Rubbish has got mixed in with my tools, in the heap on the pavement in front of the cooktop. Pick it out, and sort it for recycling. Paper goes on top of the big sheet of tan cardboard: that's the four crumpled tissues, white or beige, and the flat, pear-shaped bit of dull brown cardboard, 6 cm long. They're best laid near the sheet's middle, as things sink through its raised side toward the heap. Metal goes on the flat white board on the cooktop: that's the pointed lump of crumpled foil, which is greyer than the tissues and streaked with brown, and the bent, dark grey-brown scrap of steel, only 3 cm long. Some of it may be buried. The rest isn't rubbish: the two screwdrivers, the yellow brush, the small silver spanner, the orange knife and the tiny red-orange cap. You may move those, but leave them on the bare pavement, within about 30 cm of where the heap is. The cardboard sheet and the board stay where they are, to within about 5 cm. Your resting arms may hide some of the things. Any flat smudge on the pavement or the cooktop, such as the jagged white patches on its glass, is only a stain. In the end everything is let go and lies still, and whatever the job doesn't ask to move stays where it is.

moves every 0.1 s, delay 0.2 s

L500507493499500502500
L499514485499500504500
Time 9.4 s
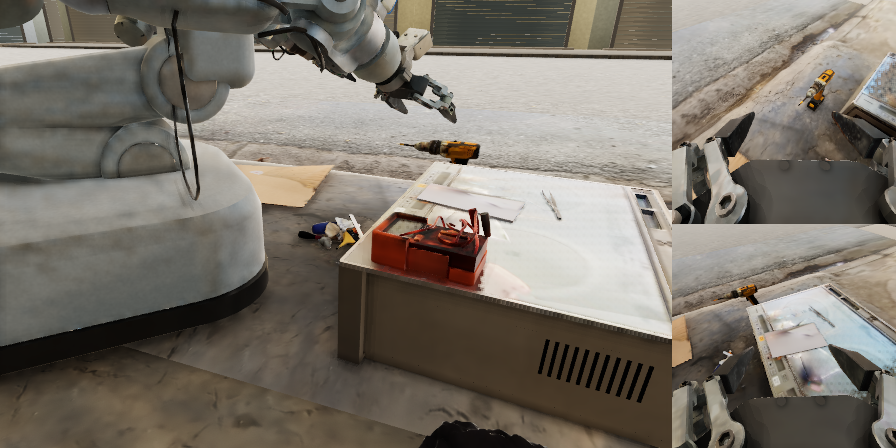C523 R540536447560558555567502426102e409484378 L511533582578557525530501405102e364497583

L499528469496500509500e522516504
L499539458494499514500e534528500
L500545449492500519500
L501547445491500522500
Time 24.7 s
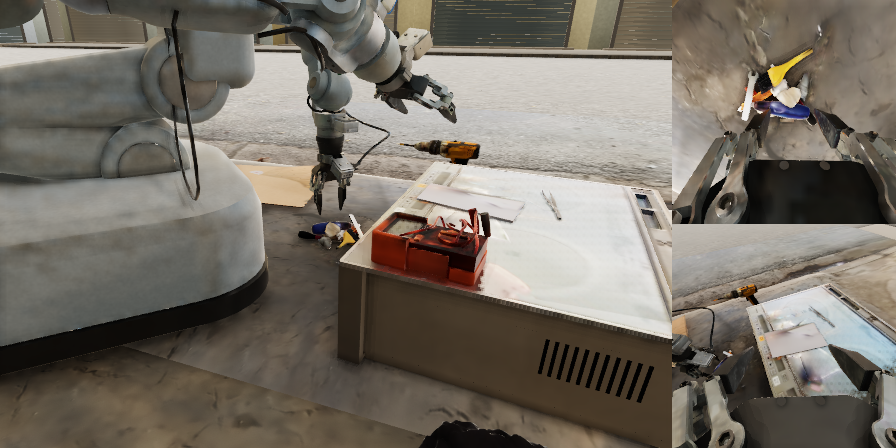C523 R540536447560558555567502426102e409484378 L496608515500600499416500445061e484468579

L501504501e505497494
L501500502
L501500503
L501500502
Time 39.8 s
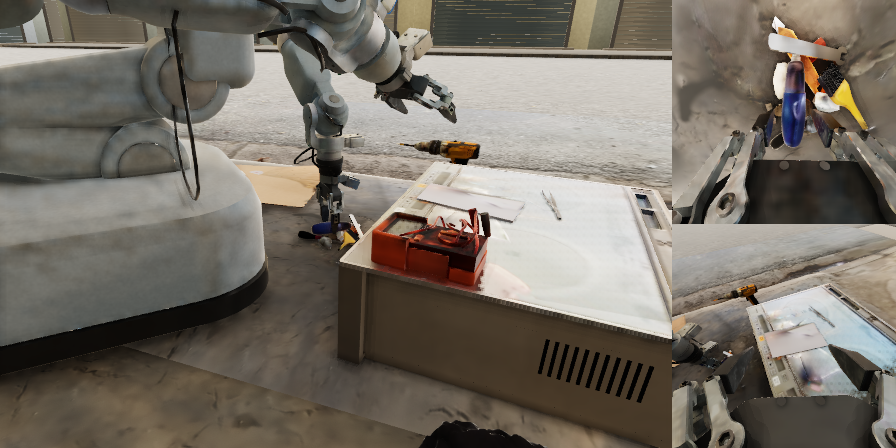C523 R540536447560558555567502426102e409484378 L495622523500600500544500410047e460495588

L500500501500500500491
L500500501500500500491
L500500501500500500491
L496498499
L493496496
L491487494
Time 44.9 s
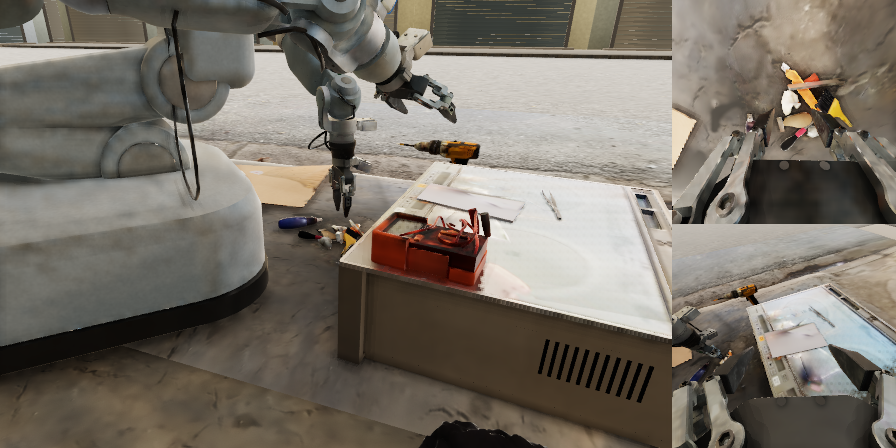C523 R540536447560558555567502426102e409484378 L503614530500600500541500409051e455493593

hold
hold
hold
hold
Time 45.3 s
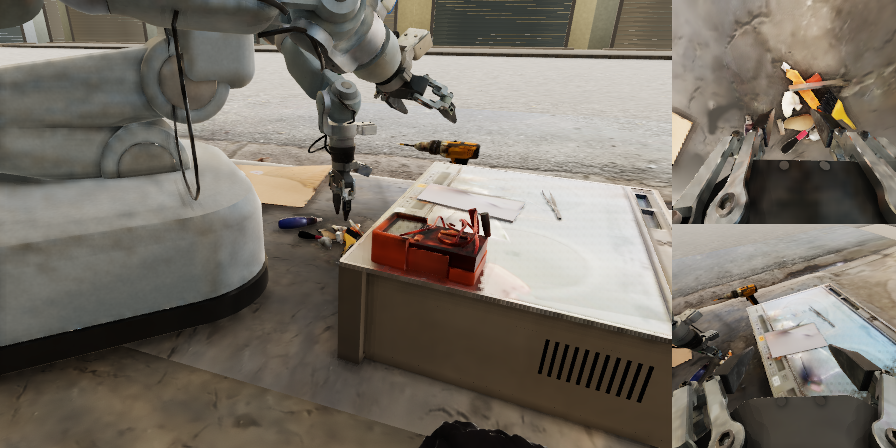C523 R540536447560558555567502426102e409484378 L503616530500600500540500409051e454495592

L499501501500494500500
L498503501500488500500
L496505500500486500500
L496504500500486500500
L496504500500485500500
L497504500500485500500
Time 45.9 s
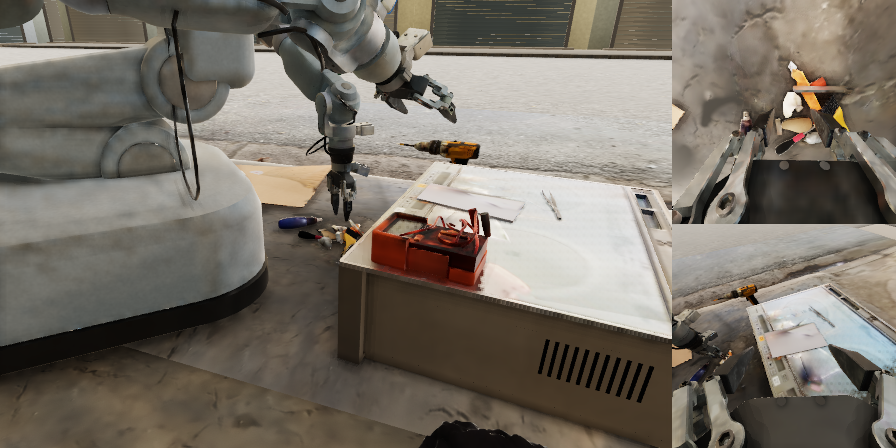C523 R540536447560558555567502426102e409484378 L502617531500600500554500416051e452497592

L497506499499491500500
L499507499e494507497
L499506500
L500506499
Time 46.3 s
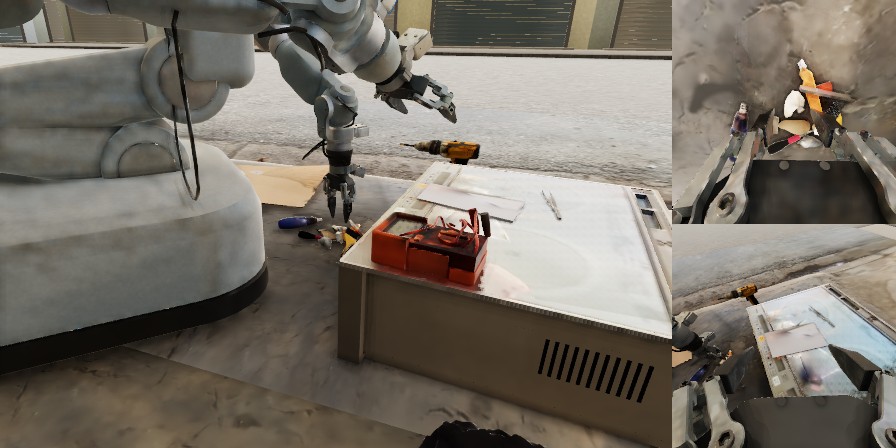C523 R540536447560558555567502426102e409484378 L501619531501600500566500425051e450500591

L500507499
L501506499
L500506499
L500507498
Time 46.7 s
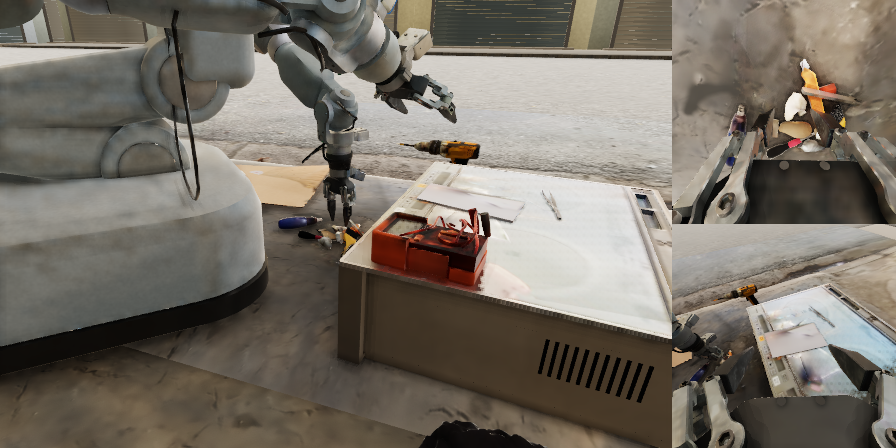C523 R540536447560558555567502426102e409484378 L501621531501600500567500426051e449501590

L499507498
L499506499
L499505499
L499505499
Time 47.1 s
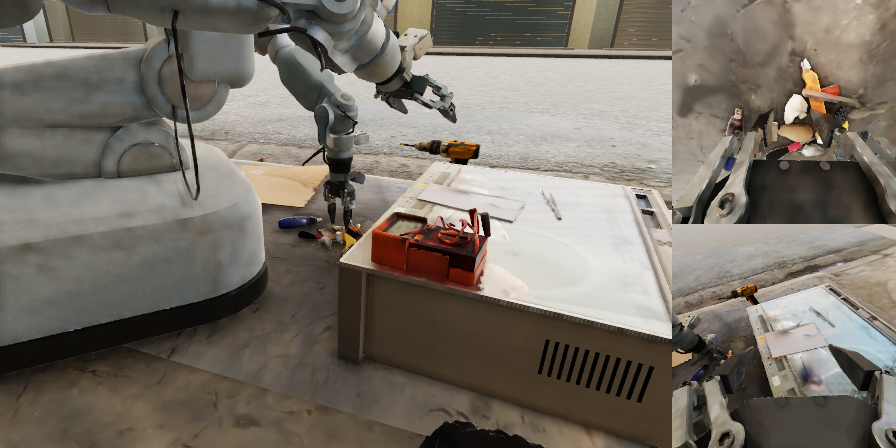C523 R540536447560558555567502426102e409484378 L501623531501600500567499426051e449502589

L499505498
L499504498
L499504498
L499504499
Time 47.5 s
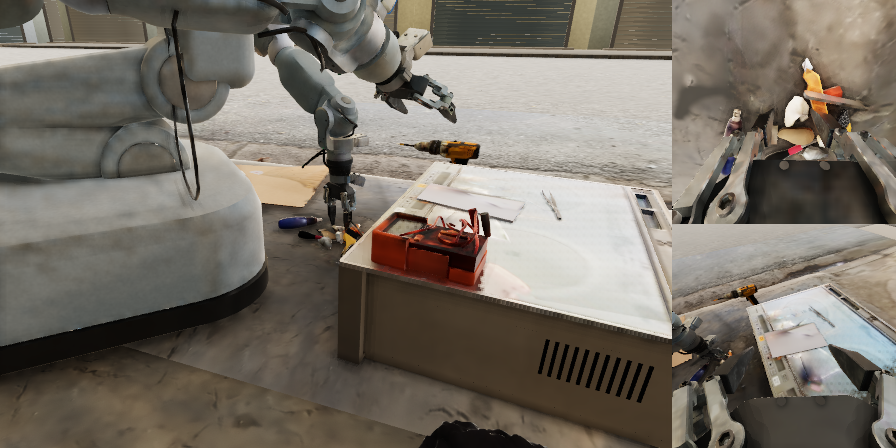C523 R540536447560558555567502426102e409484378 L501625531501600500567499426051e449503589

L499505499
L500505499
L499505498
L500504498
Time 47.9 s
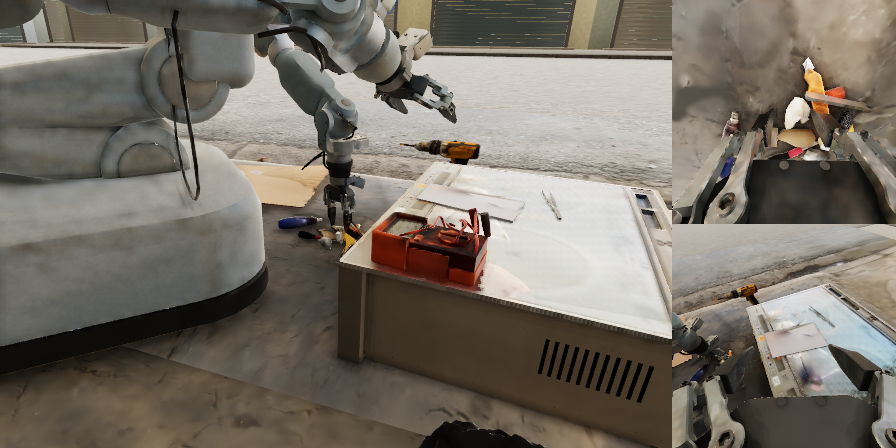C523 R540536447560558555567502426102e409484378 L501626531501600500567500426051e449503588

L500500500
hold
L500499500
hold
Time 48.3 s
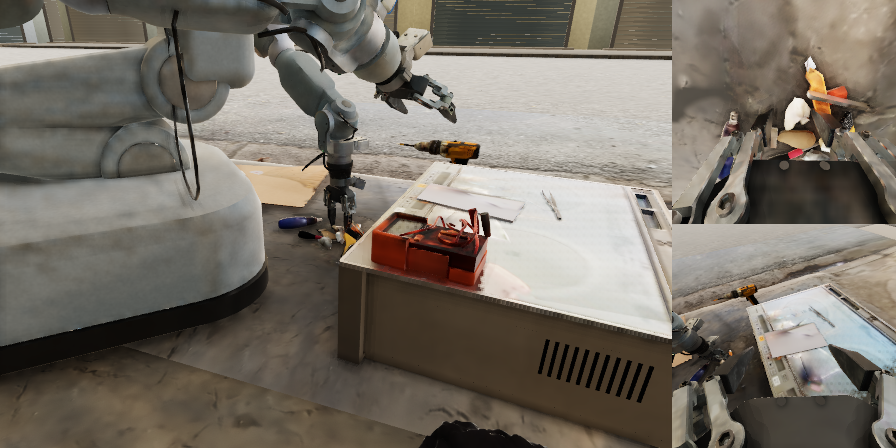C523 R540536447560558555567502426102e409484378 L501627531500600500567500426053e449503588

L499499499
L499498497
L499499498501501500494
L500500498501500500494
L500500498500500500488
L500500499500500500488
L500500499500500500488
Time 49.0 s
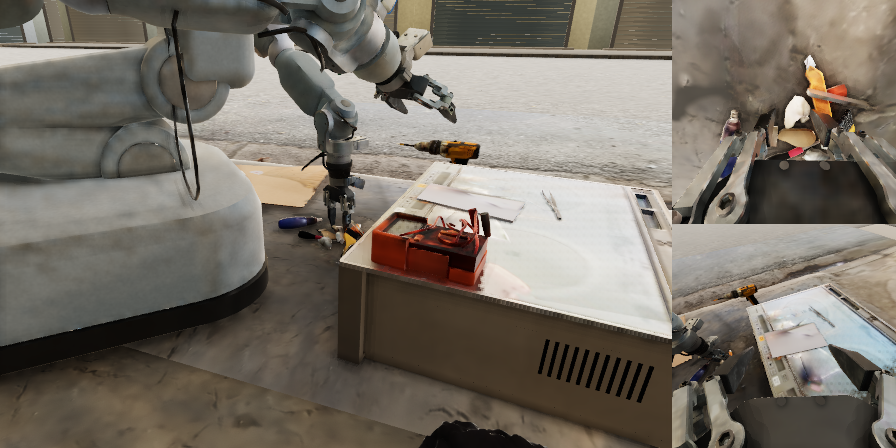C523 R540536447560558555567502426102e409484378 L501626531500600501567500425047e449503588

L500500499500500500488
L500500499500500500488
L500500499500500500489
L500500500500500500493
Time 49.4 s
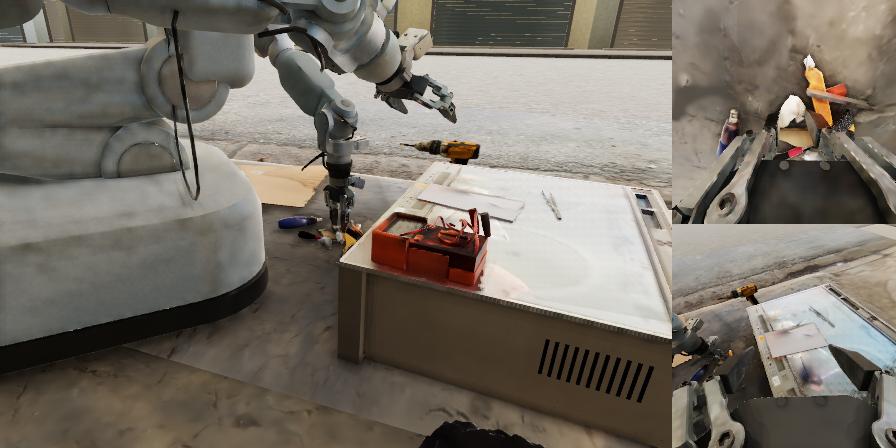C523 R540536447560558555567502426102e409484378 L501626531501600501567500425031e449503588

L500500500500500500494
L500500500500500500494
L500494500500500500504
L500488500
L501476500
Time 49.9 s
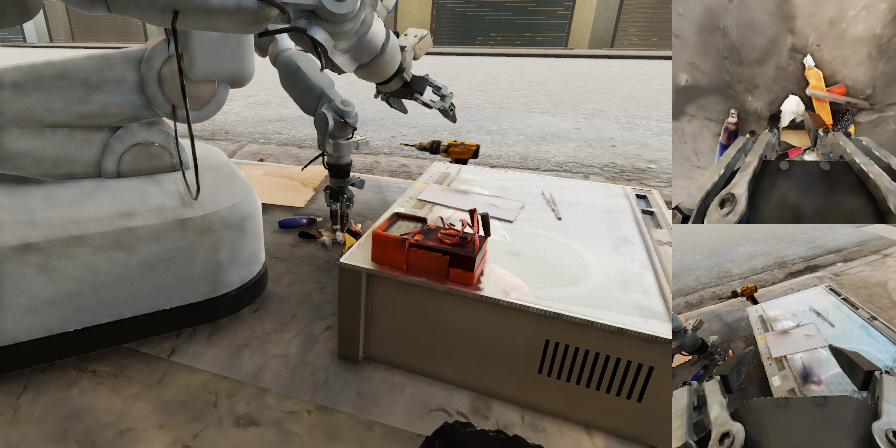C523 R540536447560558555567502426102e409484378 L501626531500600501567500425028e449503588

L502467500
L504459499
L503455498
L503463497e494491510
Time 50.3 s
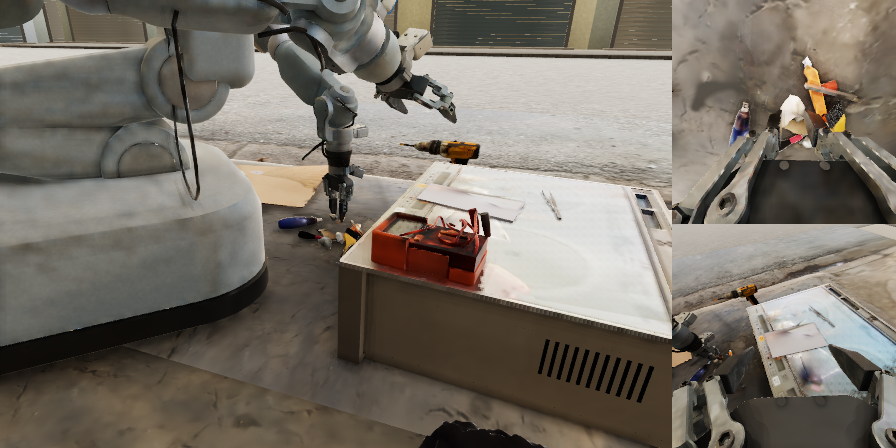C523 R540536447560558555567502426102e409484378 L500617531500600501567501426028e449500592

L503473497e496494507
L502487498
L502495500
hold
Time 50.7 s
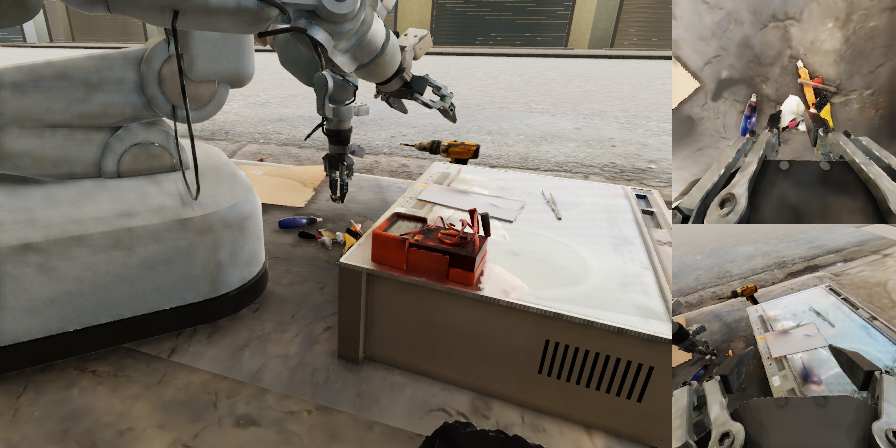C523 R540536447560558555567502426102e409484378 L501604531500600501567500425028e448496596

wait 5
L494500508
L489500517
L478500534500498500500
L470500546
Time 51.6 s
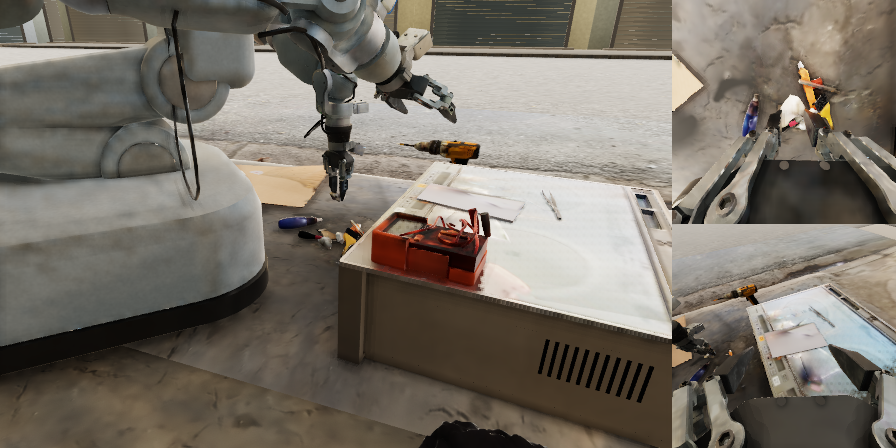C523 R540536447560558555567502426102e409484378 L500603533500600500567500426028e445494598

L463501556500497501500
L461501557500496501500
L460501559500495500500e444478518
L459501559500495500500e444478514
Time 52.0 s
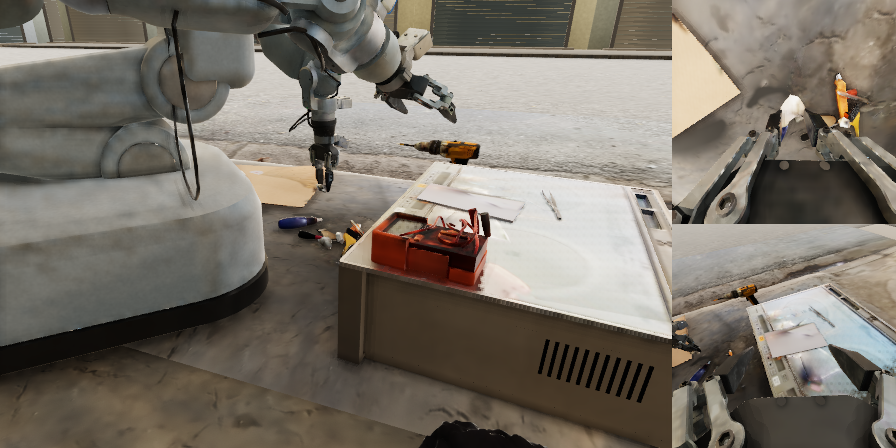C523 R540536447560558555567502426102e409484378 L489603553500600500570500428028e430487608

L460500558500495501500
L462500560501495500500
L462501561501494500500
L459501562501494501500
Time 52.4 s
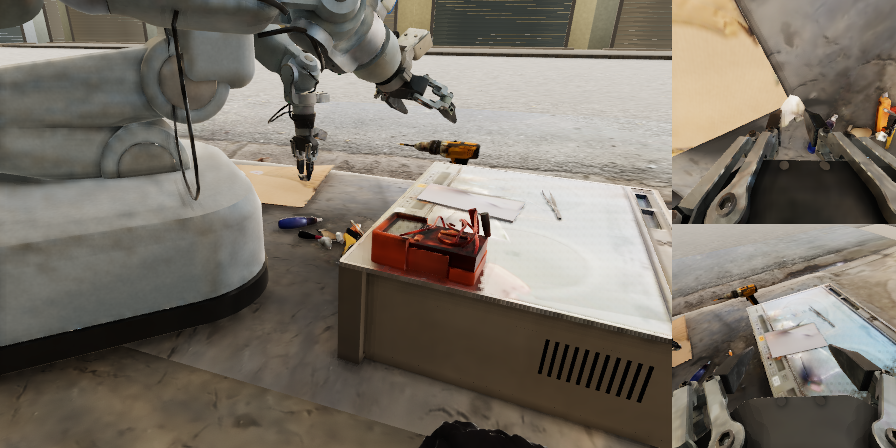C523 R540536447560558555567502426102e409484378 L475603577500600500574499433028e410476615

L460501562500494501500e464478499
L459502563500494501500e467481497
L459502564501493500500
L459501564501494500500
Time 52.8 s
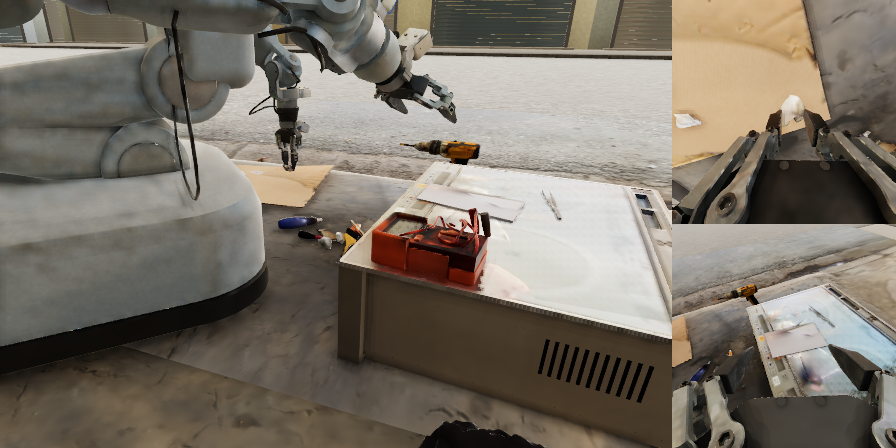C523 R540536447560558555567502426102e409484378 L461603602500600499579499439028e396466616

L458501564501494501500
L458502566501494501500
L458506565501495501500
L456509566502495502500
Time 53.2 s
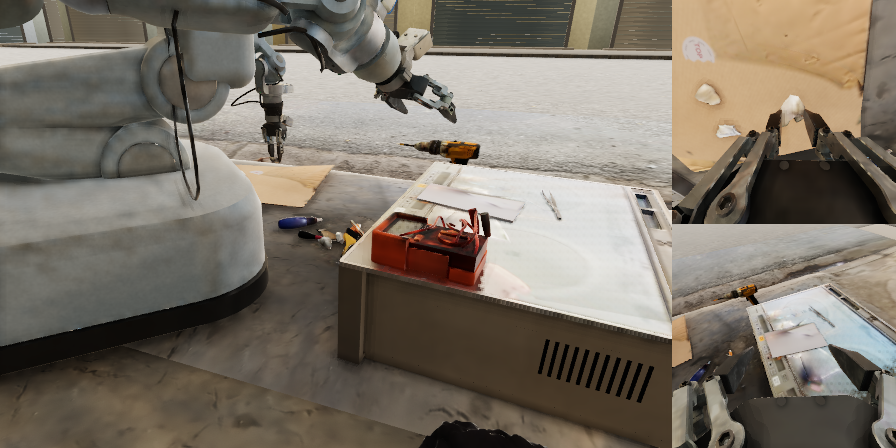C523 R540536447560558555567502426102e409484378 L447603626501600499584498446028e388460616

L458520560502496502500
L461529555501497502500
L470537537
L477538527
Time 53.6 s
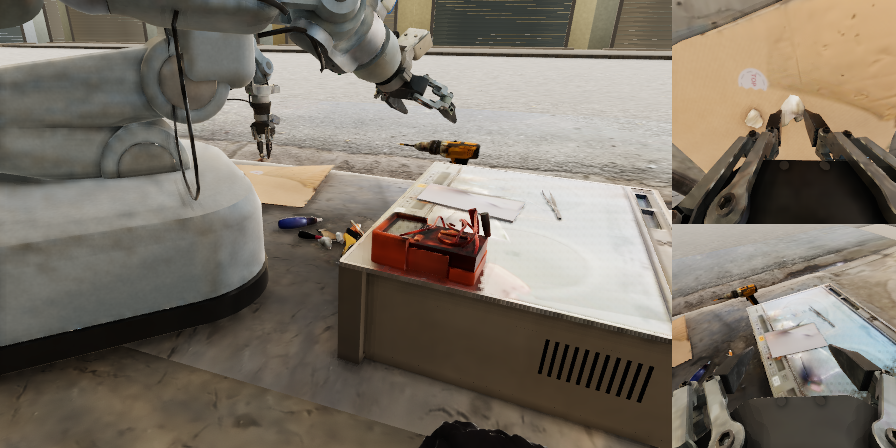C523 R540536447560558555567502426102e409484378 L434608650502600499587498450028e389462615

L487531511
L490522505
L494511503501500501525
L496505501500501500525
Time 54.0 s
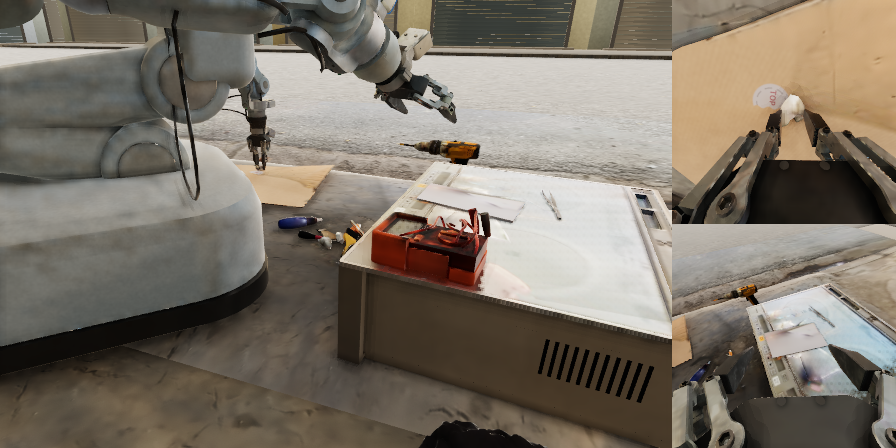C523 R540536447560558555567502426102e409484378 L429621659501600500587499451029e396472615

L497501501500501500520
L496501500500500501505
L497501499
L498501498
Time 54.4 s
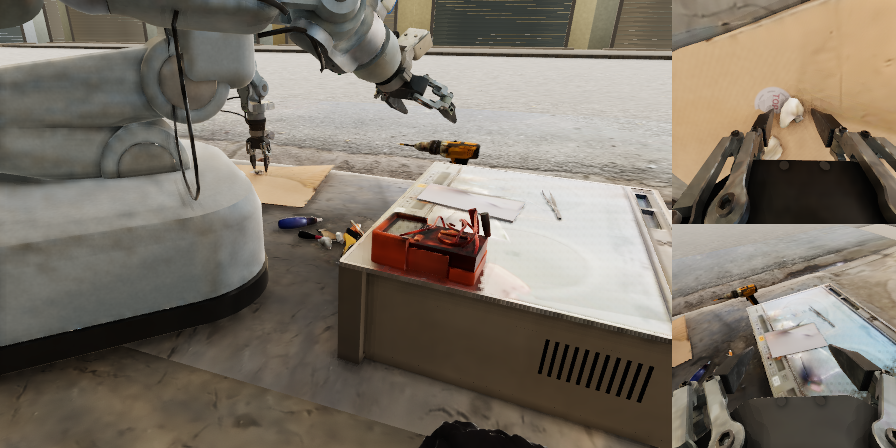C523 R540536447560558555567502426102e409484378 L428623660501600500587499451053e397474614

L499501499
hold
hold
hold
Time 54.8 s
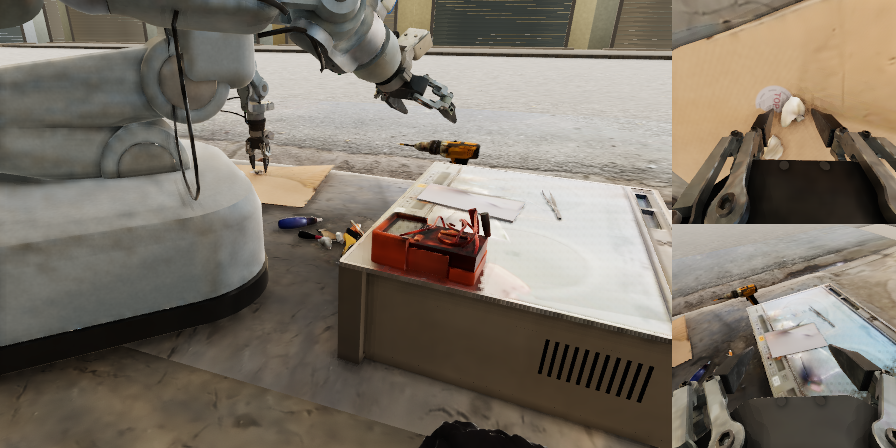C523 R540536447560558555567502426102e409484378 L428623659500600500587500451053e397474614

hold
L499490500
L500480500
L508464489500499500500
L518454476500498499500
L533461455499497497500
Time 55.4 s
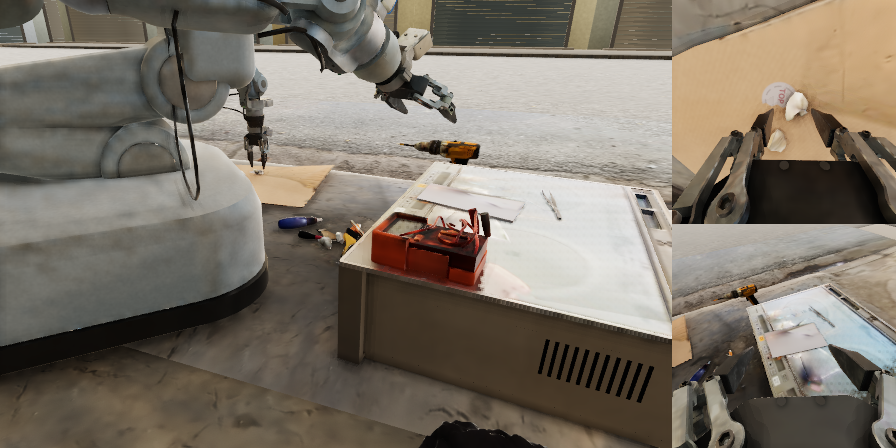C523 R540536447560558555567502426102e409484378 L426618659498600501588502452053e394470615

L540473441499496497500
L544485431499495498500
L542491432499494499500
L541496431499494499495
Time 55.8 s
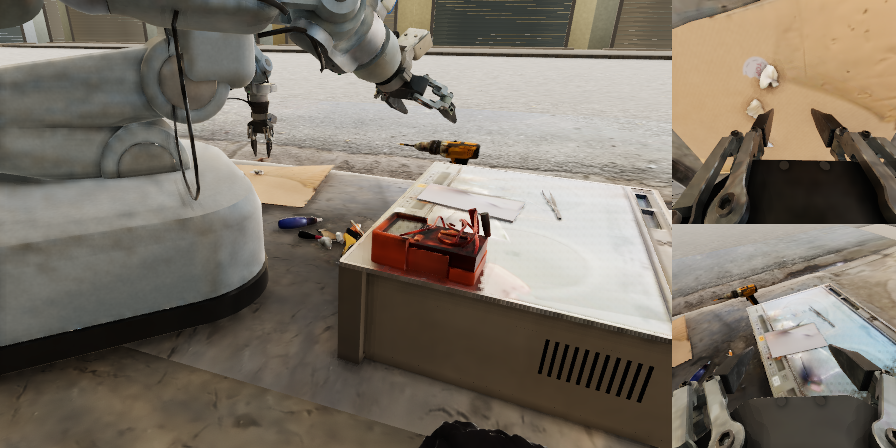C523 R540536447560558555567502426102e409484378 L435605643499600501591502458053e386458615

L541498432499494498495
L540498432498493498500
L538498433499492499500
L538498434499492499500
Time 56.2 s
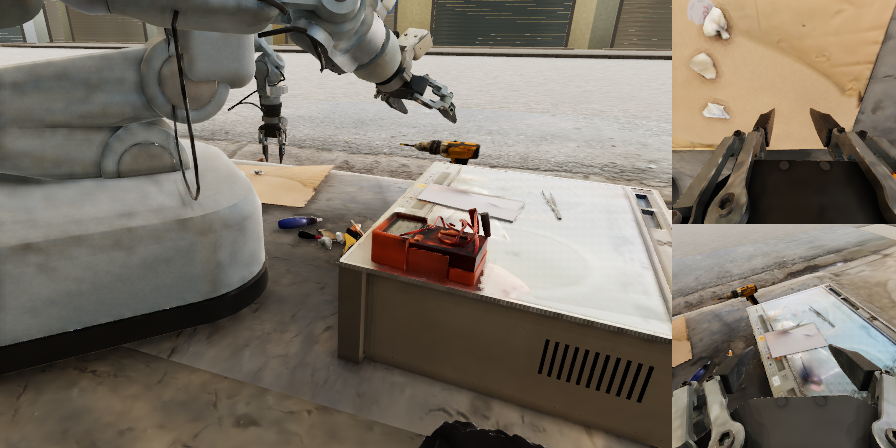C523 R540536447560558555567502426102e409484378 L448603617499600501595501468049e388461615

L538499432499493499500e517535495
L537499434499492499500e518540492
L538499432499492499500
L537498434499492499500
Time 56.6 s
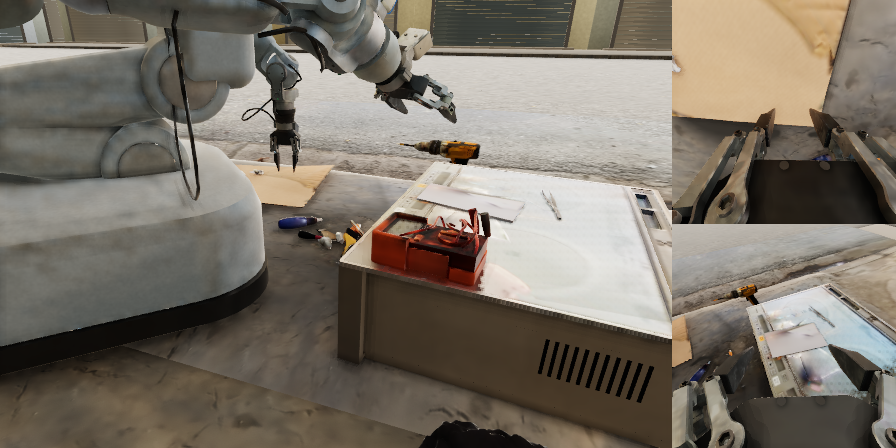C523 R540536447560558555567502426102e409484378 L461603591499600501598501480049e396472614

L538498435499493499500
L537498437499493499500e531547478
L538498437500494499500e532548472
L535500436499493500500
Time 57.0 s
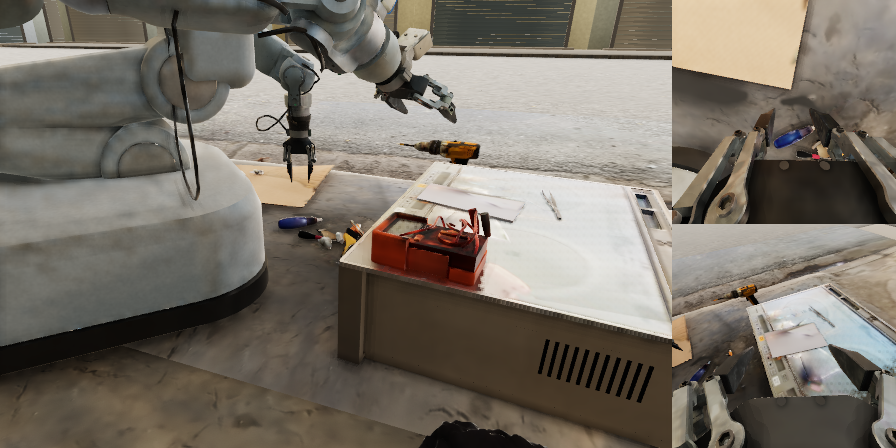C523 R540536447560558555567502426102e409484378 L474603564499600501600501492049e408488609

L536502437499494500500
L535509443500496499500
L532515445e535536457
L521526461e520531459
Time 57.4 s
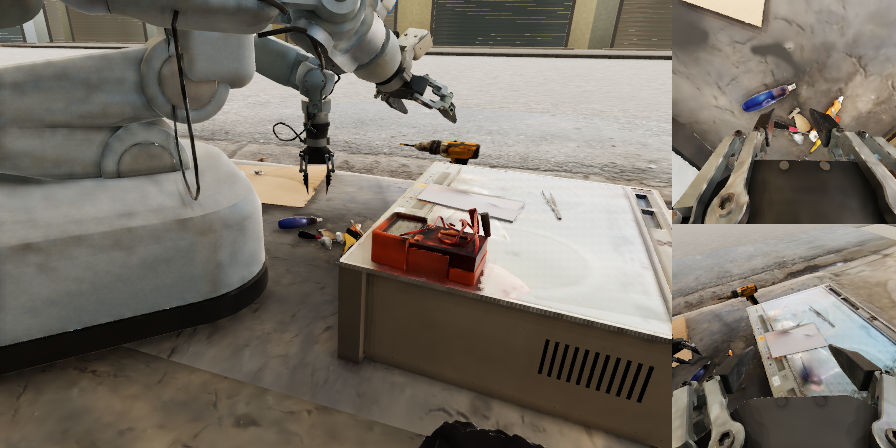C523 R540536447560558555567502426102e409484378 L488604538500600500600500500049e422505596

L513532473
L505529493
L502521499
L499512503e494508490
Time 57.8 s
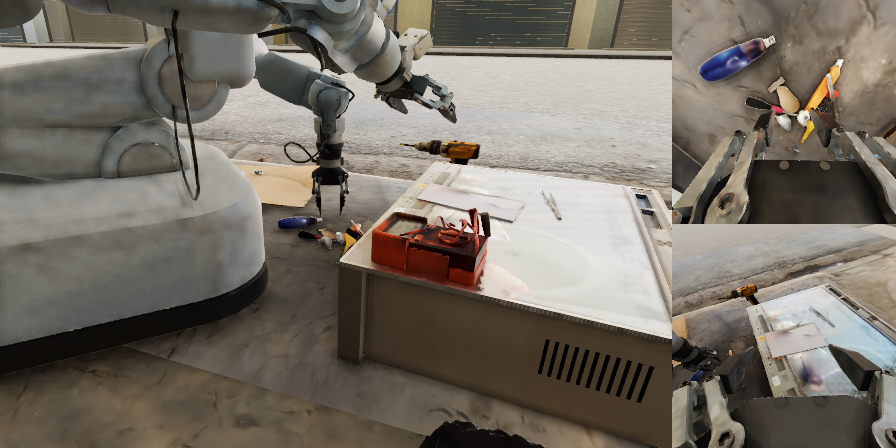C523 R540536447560558555567502426102e409484378 L495613522501600500600499501049e430516582

L500504500e494506493
hold
hold
hold
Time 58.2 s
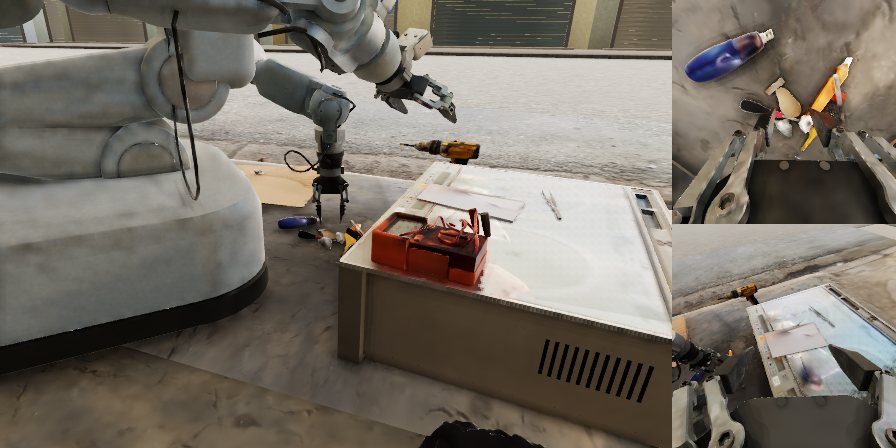C523 R540536447560558555567502426102e409484378 L495618522500600500600500501049e429519578

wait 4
L499503500
L499505499
L499505499
L500505500
L500506500e493507490
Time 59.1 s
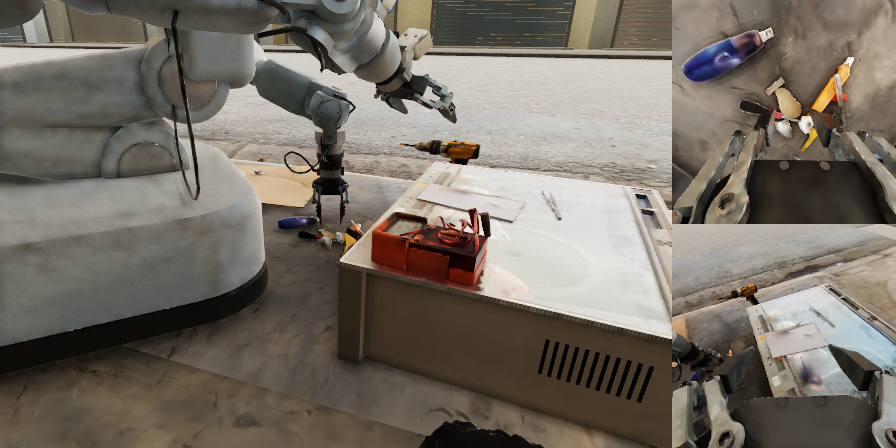C523 R540536447560558555567502426102e409484378 L495619522500600500600500501049e429519578

L500506500e491508489
L498507498
L499507500
L500506500
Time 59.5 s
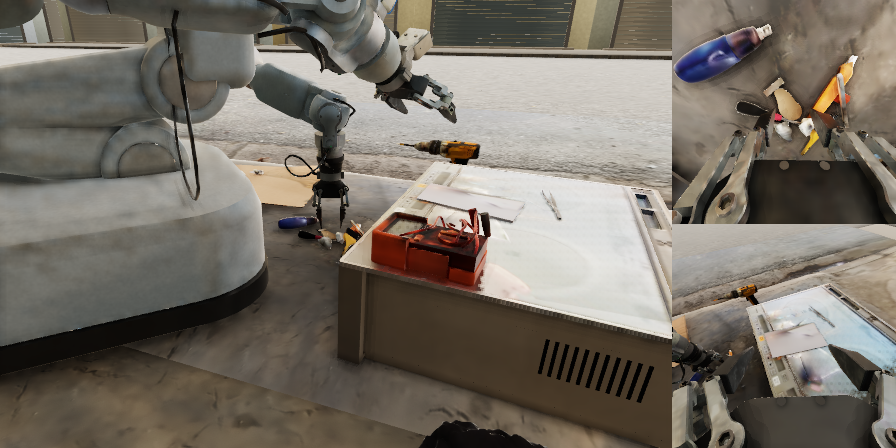C523 R540536447560558555567502426102e409484378 L495621522500600500600500501049e427521575

L500506500
L500507500e494506490
L500506500e493506489
L498507499
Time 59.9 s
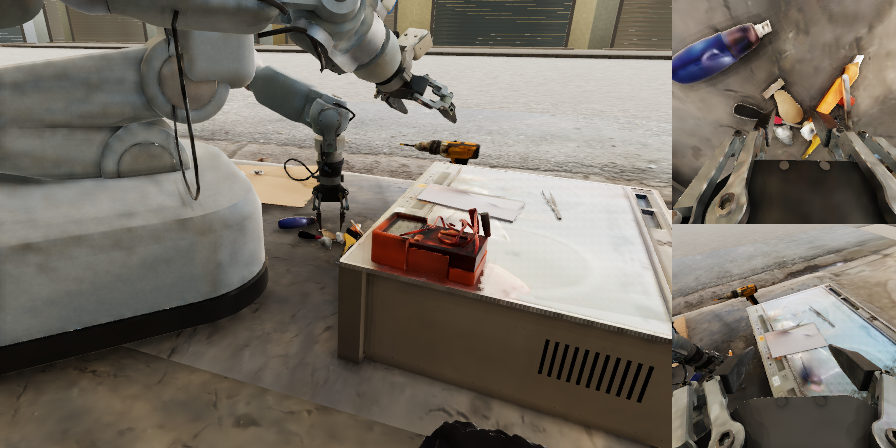C523 R540536447560558555567502426102e409484378 L495623522501600501600499501049e426522574

L500507500
L500506500
L500503500
hold
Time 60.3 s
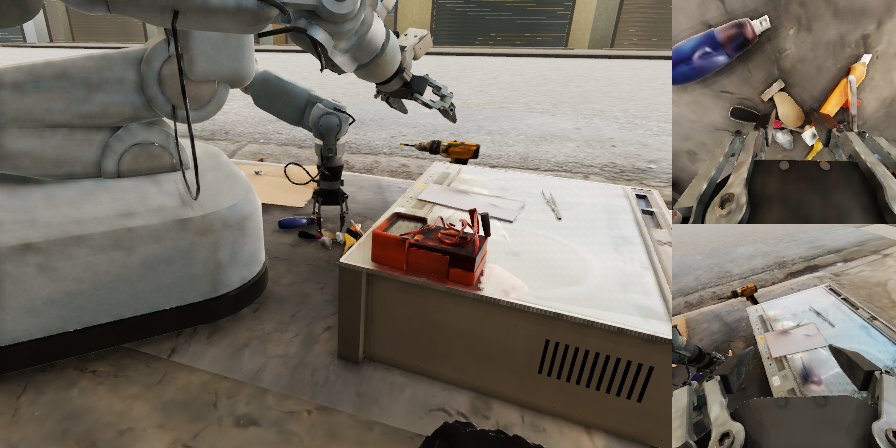C523 R540536447560558555567502426102e409484378 L495626522500600500600500501049e424524571

hold
hold
L500500500500500500494
L500500500500500500494
L500500500500500500488
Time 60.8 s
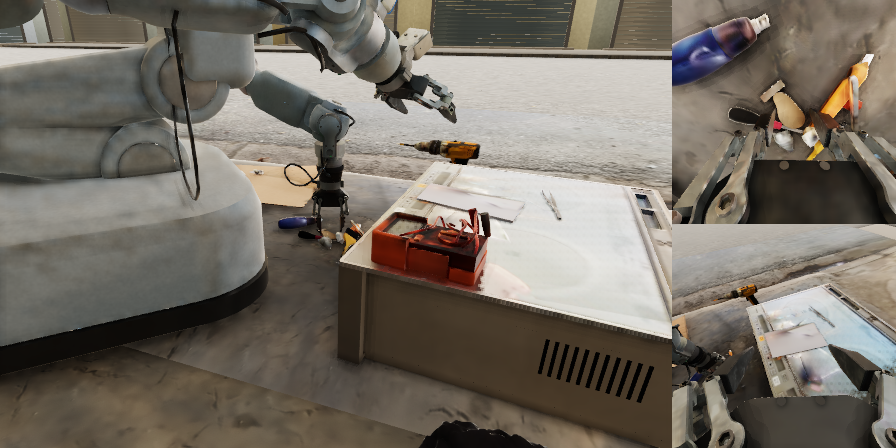C523 R540536447560558555567502426102e409484378 L495626522500600500600500501048e424524571

L500500500500500500488
L500500500500500500488
L500500500500500500488
L500500500500500500488
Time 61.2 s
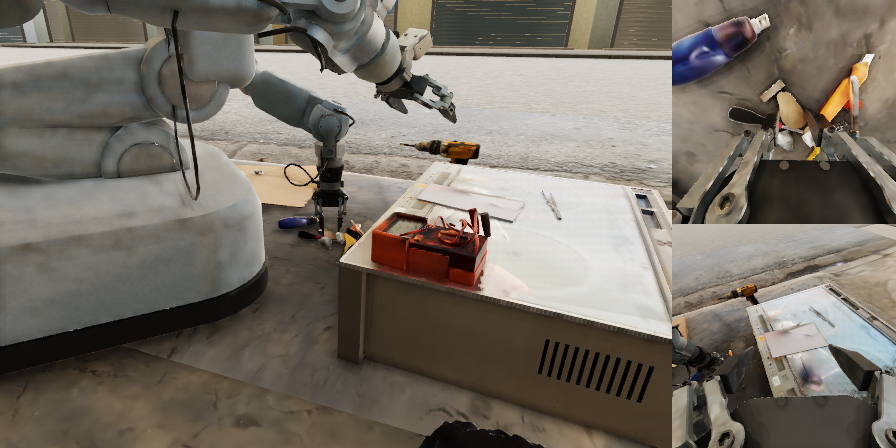C523 R540536447560558555567502426102e409484378 L495626522500600500600500501035e424524571

L500500500500500500494
L500500500500500500494
L502495502500500500494
L504490503500500500504
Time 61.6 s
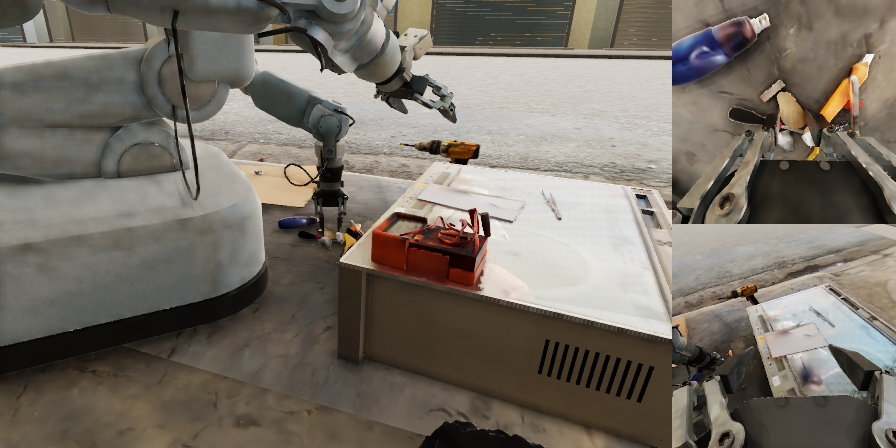C523 R540536447560558555567502426102e409484378 L495626522500600500600500501035e424524571

L505479504
L505471503
L505461502e498496508
L504455501e498495509
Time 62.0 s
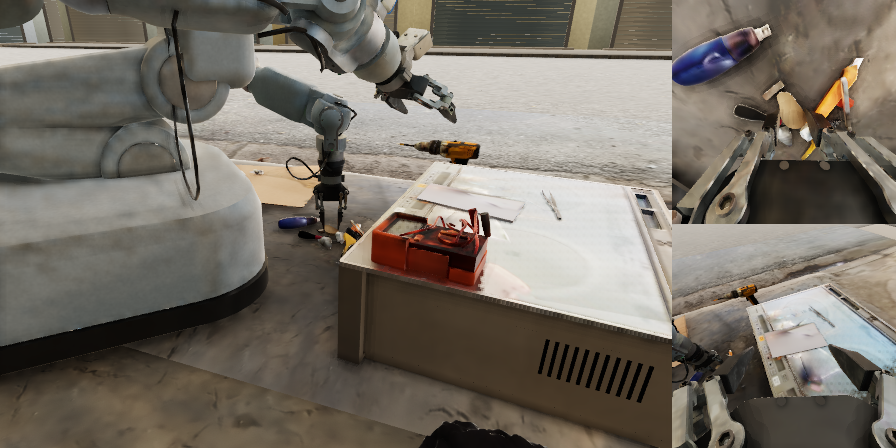C523 R540536447560558555567502426102e409484378 L495621523499600500600501501035e425522573

L503462499
L504470500
L503484501
L503494501
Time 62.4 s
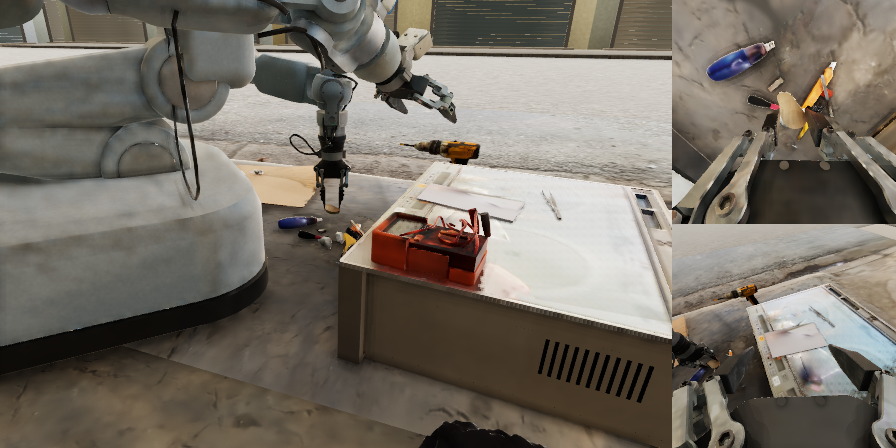C523 R540536447560558555567502426102e409484378 L496606523499600500600501501035e425521576

hold
hold
L493500509500501500500
L487500517500502500500
L473500533500506500500
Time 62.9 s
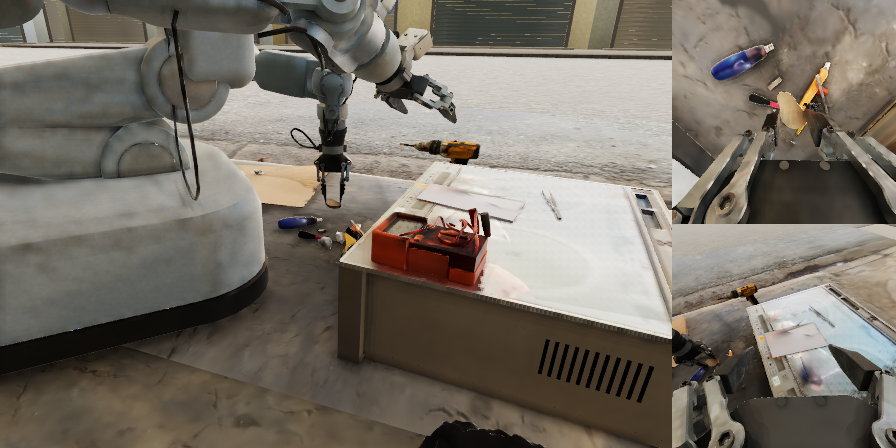C523 R540536447560558555567502426102e409484378 L496604524500600500600500501035e424519579

L464499543500510500500
L457499554500513501500
L456498554499515500500
L455499557500517500500
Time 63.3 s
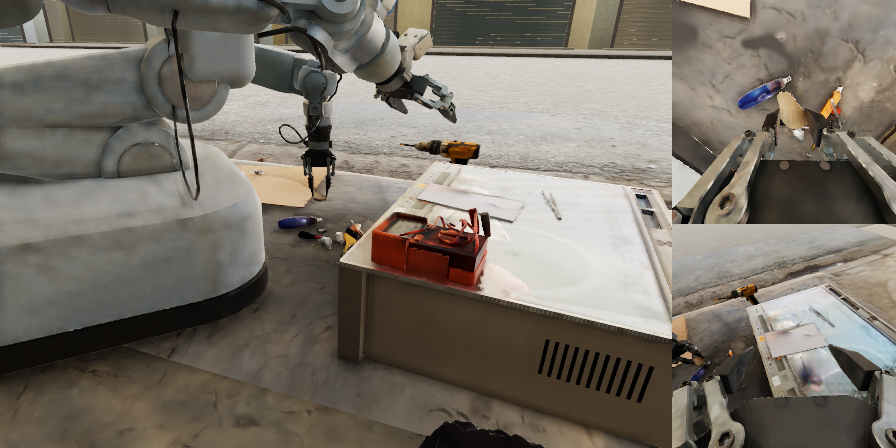C523 R540536447560558555567502426102e409484378 L486604539500600501599500490035e413512589

L453499555500518500500
L454499555500519500500
L453499556500520501500
L452500556500520501500
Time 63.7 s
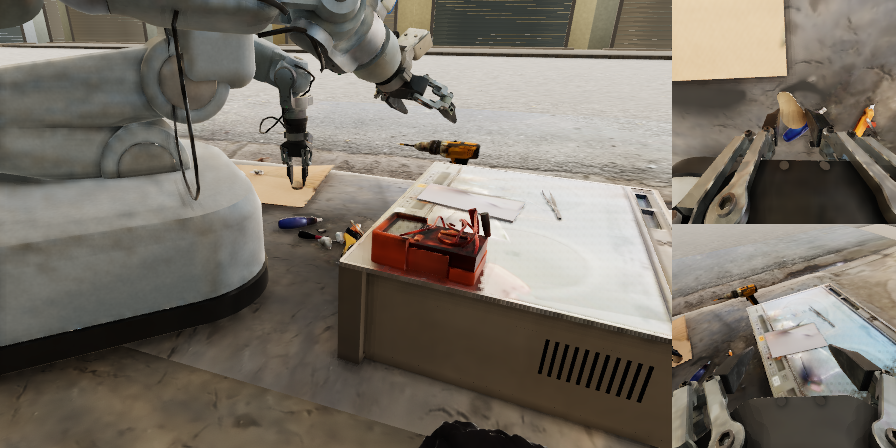C523 R540536447560558555567502426102e409484378 L469604563501600500594499465035e396494603

L451501557500519501500
L449502558501518502500
L449502559501518502500
L449505558500516502500
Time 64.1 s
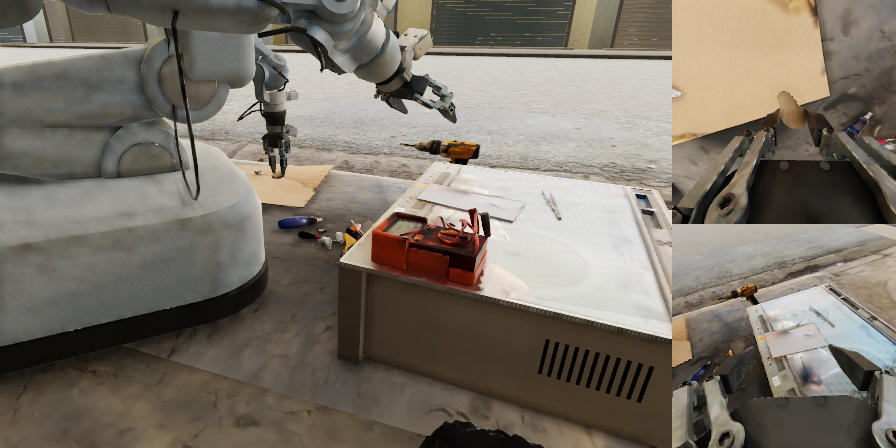C523 R540536447560558555567502426102e409484378 L453603587502600500580499440035e384473611

L448508559500514502500
L451519556500511502500
L453528553501509502500
L465536537501504502500
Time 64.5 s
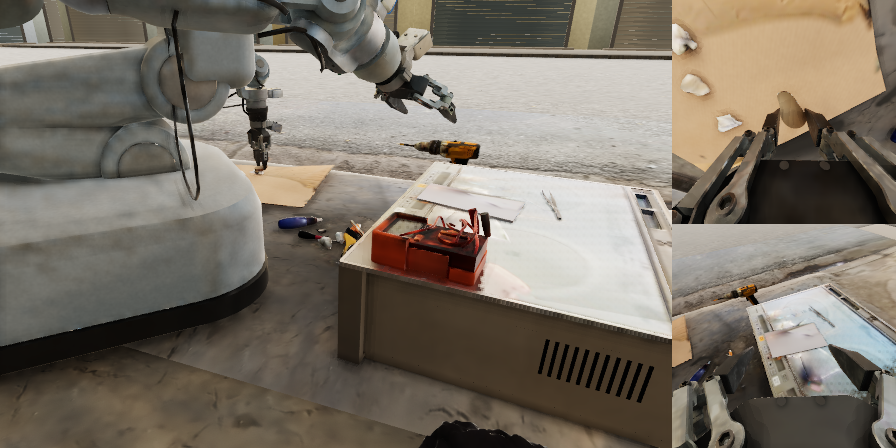C523 R540536447560558555567502426102e409484378 L436605610502600500563499422034e380459613

L475541522
L489533507
L492523504
L497511502500500500516
